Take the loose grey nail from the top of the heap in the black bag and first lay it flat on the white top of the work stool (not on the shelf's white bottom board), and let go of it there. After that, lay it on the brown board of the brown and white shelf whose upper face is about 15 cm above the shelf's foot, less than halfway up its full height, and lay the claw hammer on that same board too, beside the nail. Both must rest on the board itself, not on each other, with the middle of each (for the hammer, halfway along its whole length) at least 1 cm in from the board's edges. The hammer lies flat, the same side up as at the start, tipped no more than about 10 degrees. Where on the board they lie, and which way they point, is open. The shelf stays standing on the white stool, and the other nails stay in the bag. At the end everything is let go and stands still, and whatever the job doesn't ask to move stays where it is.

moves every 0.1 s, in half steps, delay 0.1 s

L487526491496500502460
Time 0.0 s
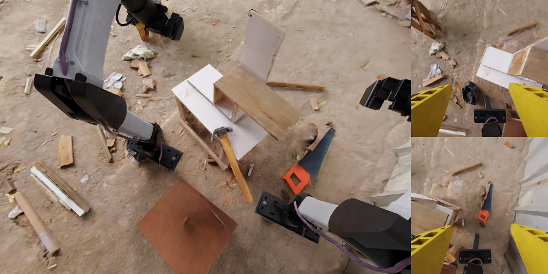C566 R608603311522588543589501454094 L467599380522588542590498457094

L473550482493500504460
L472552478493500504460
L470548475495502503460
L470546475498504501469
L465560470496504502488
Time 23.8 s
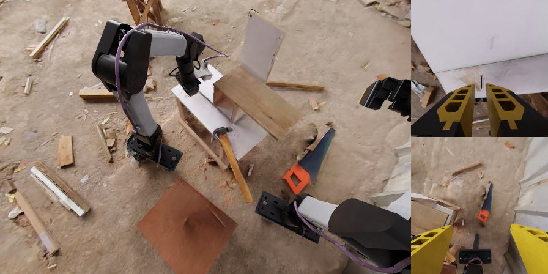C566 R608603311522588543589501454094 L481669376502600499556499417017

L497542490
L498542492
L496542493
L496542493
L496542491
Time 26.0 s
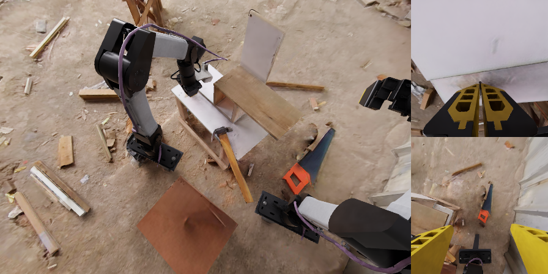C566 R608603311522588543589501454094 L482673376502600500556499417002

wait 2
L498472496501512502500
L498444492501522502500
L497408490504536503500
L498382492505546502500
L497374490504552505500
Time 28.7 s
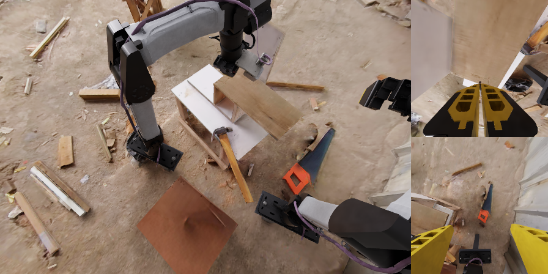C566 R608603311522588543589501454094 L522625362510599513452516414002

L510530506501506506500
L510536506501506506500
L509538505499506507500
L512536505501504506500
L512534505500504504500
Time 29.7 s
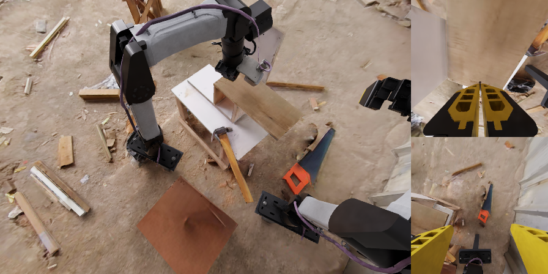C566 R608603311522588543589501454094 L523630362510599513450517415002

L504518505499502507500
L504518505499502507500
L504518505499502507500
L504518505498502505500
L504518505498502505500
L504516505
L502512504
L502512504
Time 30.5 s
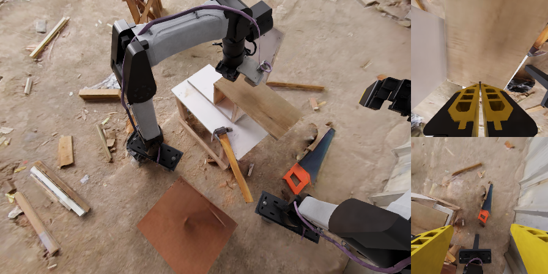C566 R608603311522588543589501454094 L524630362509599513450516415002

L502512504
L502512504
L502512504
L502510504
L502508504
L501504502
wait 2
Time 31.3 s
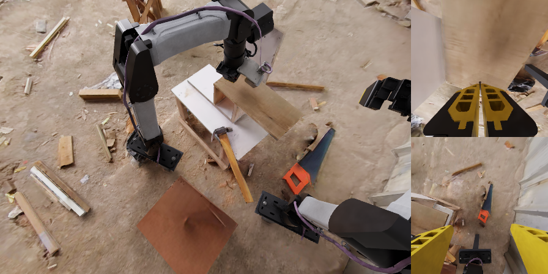C566 R608603311522588543589501454094 L524632362508599513449515415002

hold
L499506503
L499512503
L498514501
L500516500
L501516502
L501512502
L501512502
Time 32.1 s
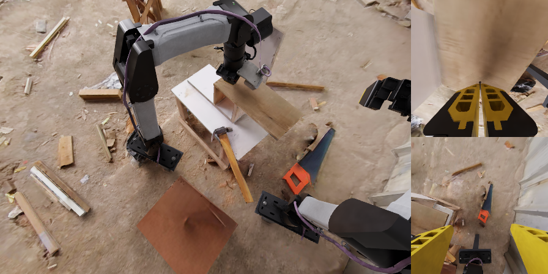C566 R608603311522588543589501454094 L524635362507599512449514415002

L501510502
L501512502
L500514500
L500500500
hold
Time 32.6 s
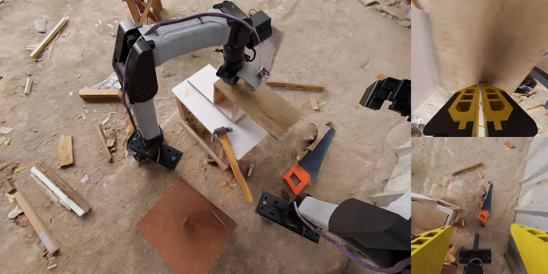C566 R608603311522588543589501454094 L524636362508599513449515415002

L500498500
L499496498
L499494498
L500492500
L500490500
L502490499
L502488499500500500516
L502488499500500500516
L500484500500500500510
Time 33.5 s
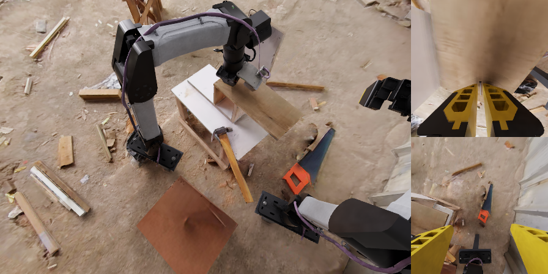C566 R608603311522588543589501454094 L524636362508599513449515415012

L499484498
L499468498
L499456498
L499462498
L496478497
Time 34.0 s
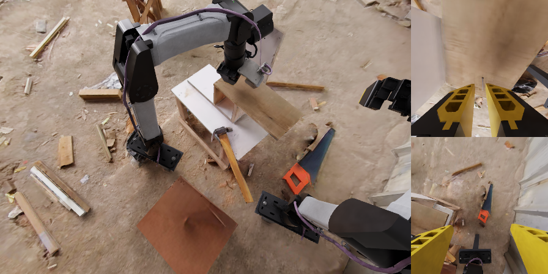C566 R608603311522588543589501454094 L525632363509599514449516415017

L493492495
L495496494
L496494497
L498494496
L498494496
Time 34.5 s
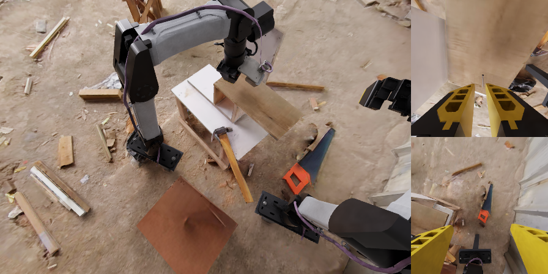C566 R608603311522588543589501454094 L524631362508599513449515415017

L498494496
L499494498
L499494498
L499494498
L499494498
L499492498
L499492498
L499494498
L499496498
L499496498
L499496498
L499496498
L499496498
L499496498
L499496498
L499496498
L502496499
L502496499
L502496499
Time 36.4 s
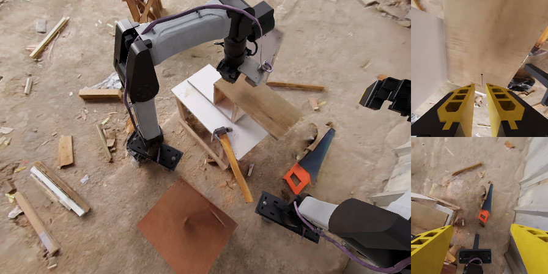C566 R608603311522588543589501454094 L524631362507599513449515415017

L501496502
L501496502
R476506501503486501467 L495480503501496497500
R452514501504472500467 L487464502503494496500
R429520501507458501482 L469446510504488494500
R416516505511448499500 L451436517505482493500
R416512510515446499500 L428444531507478492500
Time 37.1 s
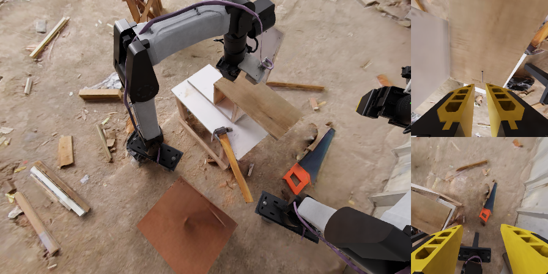C566 R602606309516588545593502464062 L523627363508599513450515415017

R417514512515444499500 L416452541508478489500
R442510513513458498500 L436468529507484492500
R442510513513458498500 L436486529505488496500
R435512514513456498500 L436494533505488496500
R444510509509464500500 L448498525503492496500
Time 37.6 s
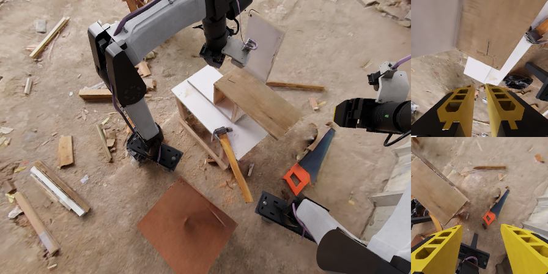C566 R587610310501585553600503494062 L509620371509598518463520409017

R439510507512460501500 L442490531505490491500
R437510508512458501500 L443486534508490489500
R445512507510464502500 L455488526506494490500
R439512507512460501500 L450486534508492489500
R435514507512458503500 L448488534507492488500
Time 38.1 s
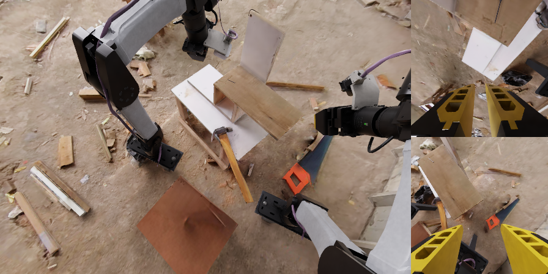C566 R577613310489583555599503515062 L497619378509597521471523407017

R443512506510464502500 L460490526505494488500
R438510506512462503500 L452488530508492489500
R432512507514458502500 L454488534507494488500
R416522505510464502500 L457488530507494488500
R410524506505478502500 L462488527508494489500
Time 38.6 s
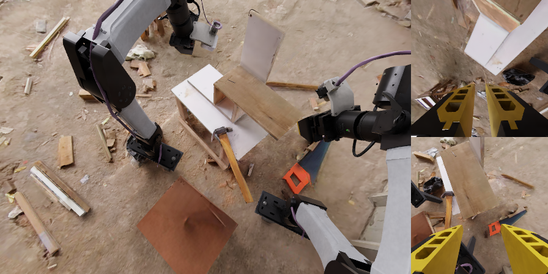C566 R564617310475581553592502540062 L485618385510597524481525405018

R421520507504492500500 L481490516506500490500
R432522511502508499500 L492492506505502491500
R437526513500516500500 L499492503505502491500
R434530515499520498500 L503492501505502493500
R459520516502522499500 L504492500505502493500
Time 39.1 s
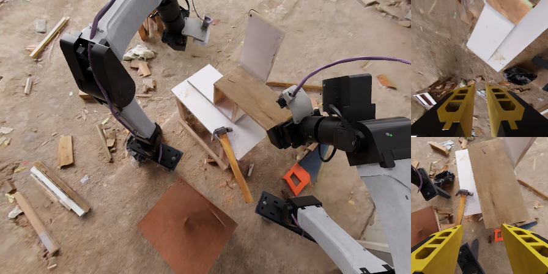C566 R547622309470582549587502550062 L482618387511596524481526405018

R460520519502524499500 L503492501505500493500
R454524520502524499500 L502492499505500493500
R433532517499518498500 L502492499505500493500
R451524517500516500500 L502492499505500493500
R457528521503520501500 L502494499504500494500
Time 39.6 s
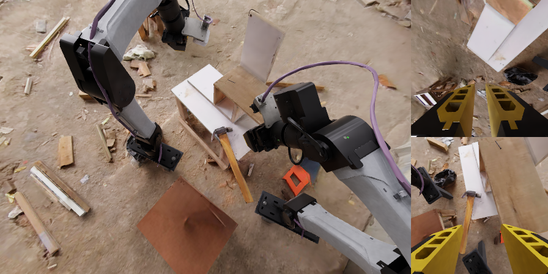C566 R534627309473584547588501548062 L482618387511596525481526405018

R454534520503520501500 L502494499504500494500
R436548516502516499500 L502494499504500494500
R454536516502514499500 L502496499504500494500
R468546520500518500500 L500496500
R475554521498518501500
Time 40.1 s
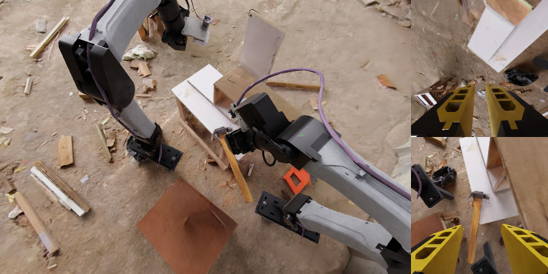C566 R523636310478586546590501543062 L482617387512596525481527406018

R471576519494516496500 L501496502
R476560514496512497500
R485558514497512499500
R493554517500512500500
R494562516497510499500
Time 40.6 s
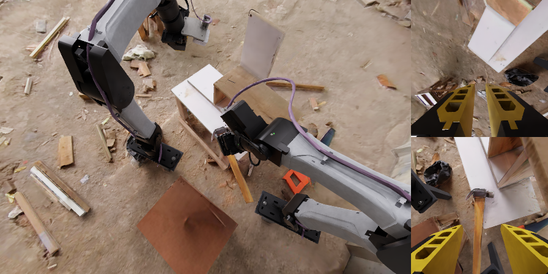C566 R519649311483589542593501537062 L482617387513596526482528406018

R498562514496510497500
R497542512499508498500
R497532512500506500500
R497528512500506500500
R500532509
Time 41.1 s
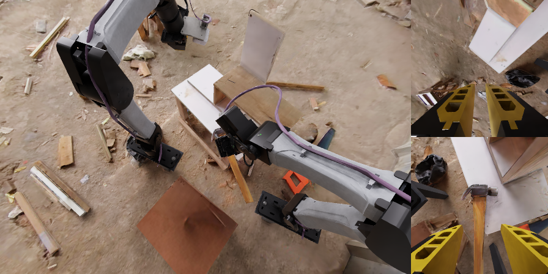C566 R519657312485591539594500535062 L482617387514595527482529406018

R503532505499506498500
R504528505499506498500
R503524505
R503524505497506499500
R504524505
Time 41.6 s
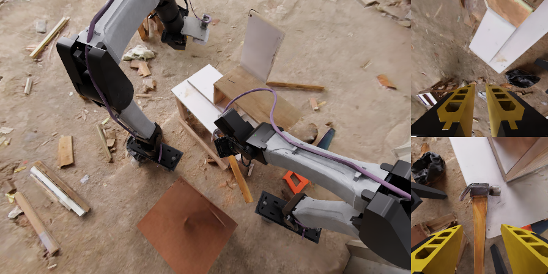C566 R518661312486591539594500534062 L482617387514595527482529406018

R504520505
R505516502
R505512502
R504510500
R504510500
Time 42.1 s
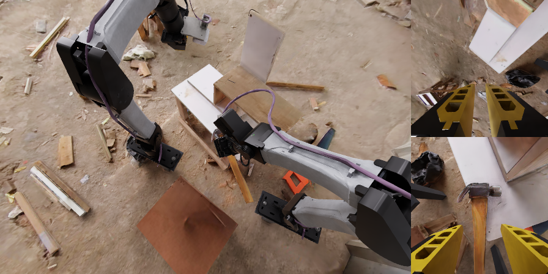C566 R518663313486591538594500533062 L482617387514595527482529406018

R506510499
R504510500
R504510500
R506510499
R504510500
R504510500
R504510500
R504510500
R504510500
R506510499
R504506498
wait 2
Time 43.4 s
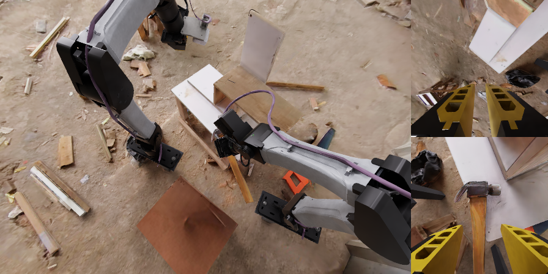C566 R519664313487592538595500532062 L482617387514595527482529406018

hold
R498506501
R496512502
R496514500
R496516500
R494514501
R495512503
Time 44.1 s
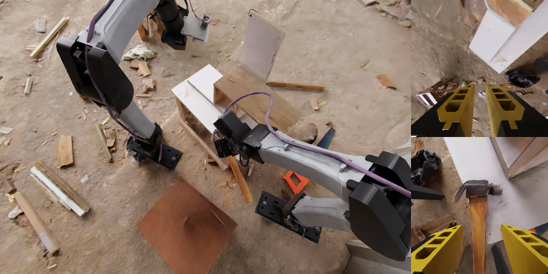C566 R518666313488592537595500531062 L482617387514595527482529406018

R495512503
R494514501
R494512501
R494514501
R494514501
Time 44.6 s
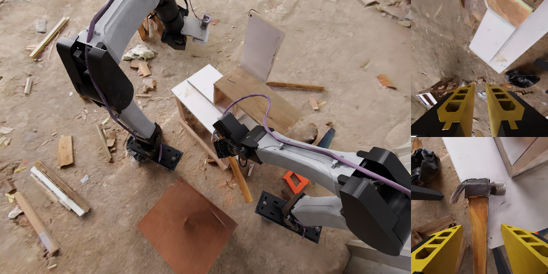C566 R518669313488592537595500531062 L482617387514595527482529406018

R496512500
R496514500
R496514502
R496512502
R496514502
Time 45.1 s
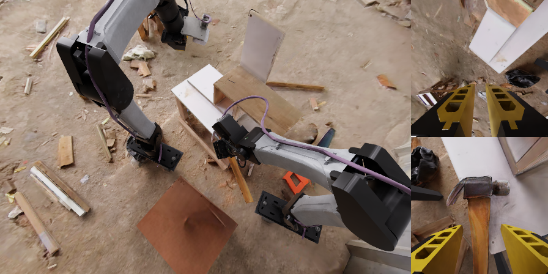C566 R518672313488592537595500531062 L482617387514595527482529406018

R496514502
R496514502
R498508501
R496502502
hold
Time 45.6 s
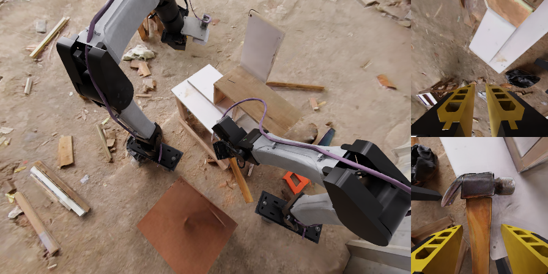C566 R518674314487592538595500531062 L482617387514595527482529406018

hold
hold
hold
R499500498502500499460
R499500498502500499460
R500500500501500497460
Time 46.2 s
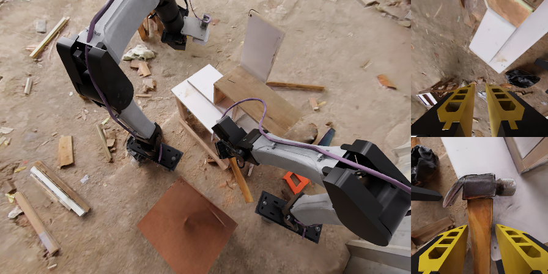C566 R517674314487592538595501531038 L482617387514595527482529406018

R503500501501500497468
R503500501501500497468
R503500501501500497468
hold
hold
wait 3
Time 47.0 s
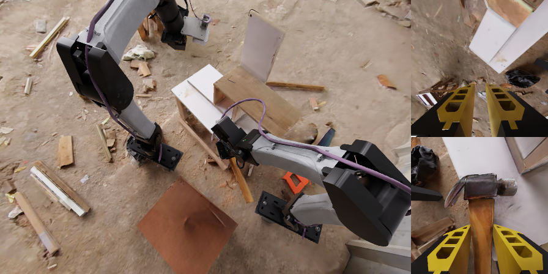C566 R517674314487592538595500531033 L482617387514595527482529406018

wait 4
R493472504503502501490
R481442507505502502490
R470400508509498505490
R456362515512494510490
R452330521516486514490
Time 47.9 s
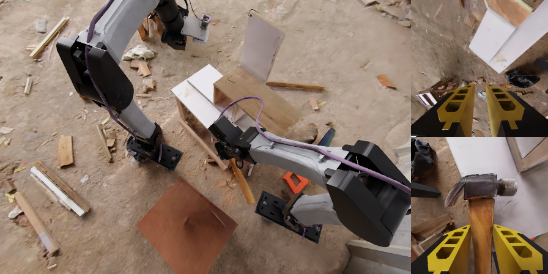C566 R516670312491593536594497533033 L482617387514595527482529406018

R465362519514490515490
R478368509510484511490
R489370501504474505490
R492346502503466505490
R498328514506458513490
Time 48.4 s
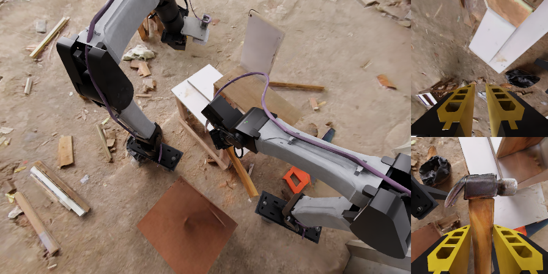C566 R511645315486592537590497543033 L482617387514595527482529406018

R515330522506454513490
R538372528504458509490
R549408532504464507490
R550442534502468508490
R549460541502472508490
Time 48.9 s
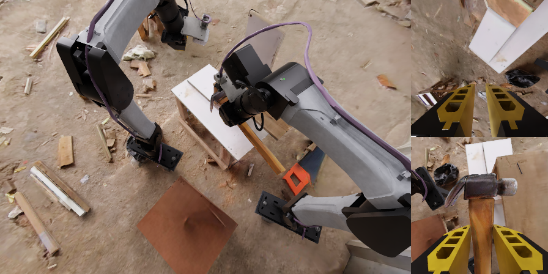C566 R519625323480591535583497555033 L482617387514595527482529406018

R540464550505472511490
R539464557509472513490
R516462541512476516490
R514464542512476516490
R514468542512478516490
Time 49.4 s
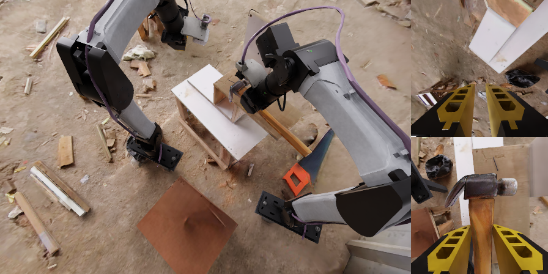C566 R533626331480593530580498560033 L482617387514595527482529406018

R514470547513478518490
R516472546513484518490
R501466535515484517490
R490466529515484517490
R485470525515486517490
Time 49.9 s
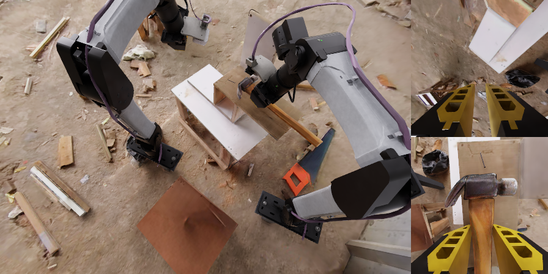C566 R540628337478594527576499565033 L482617387514595527482529406018

R485474523515490517490
R487478524515492517490
R485480525515492517490
R486484522513492518490
R486490522512492516490
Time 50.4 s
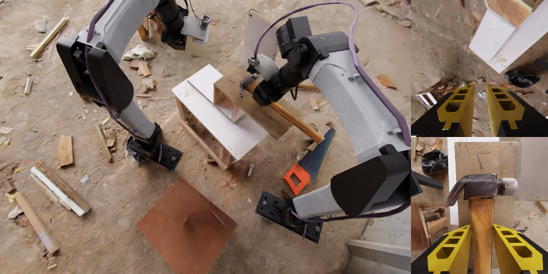C566 R542629339478594527575499566033 L482617387514595527482529406018

R485490520512492516490
R482486518512492516490
R479480517512494516490
R478476515513494518490
R478476515512494516490
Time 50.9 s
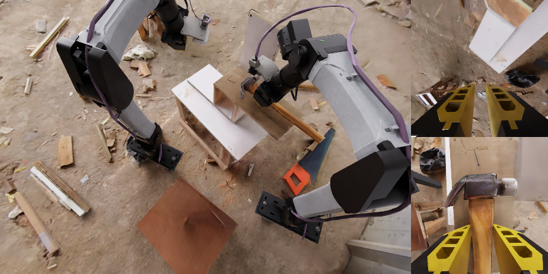C566 R543631339478594527575499567033 L482617387514595527482529406018

R478476513511494517490
R478474513511494517490
R478474513512494516490
R478474513512494516490
R479472512512494516490
R478472513512494516490
R478472513512494516490
R478472513512494516490
R479472512512494516490
R479472512512494516490
R479474512512494516490
R483474511511496514490
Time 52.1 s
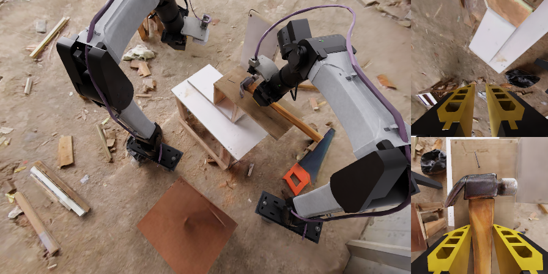C566 R542631340476593527574499567033 L482617387514595527482529406018

R483476511510496515490
R484476508509496513490
R484476508509496513490
R484476508509496513490
R484476508509496513490
R484476508511496513490
R484476508511496513490
R484476508511496513490
R486476507509496513490
R486482507508496512490
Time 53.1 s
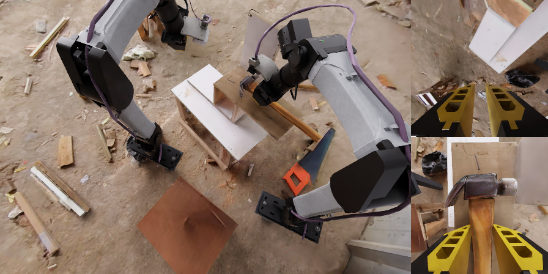C566 R542631340475593528574500567033 L482617387514595527482529406018

R489490505507496510490
R491494504506496508490
R493498504505496506490
R495500504505498506490
R495498504505498506490
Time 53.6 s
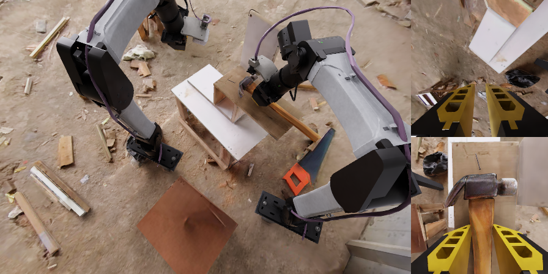C566 R542632341474593528574500567033 L482617387514595527482529406018

R496502506505498506490
R496502506505498506490
R496500506505498506490
R496502506504498505490
R495502507504498505490
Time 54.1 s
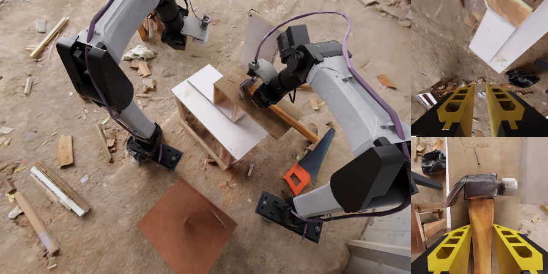C566 R543635340474593527574501567033 L482617387514595527482529406018

R494502505504498505490
R494504505504498505490
R495506504504498505490
R495508507505498506490
R495508507505498506490
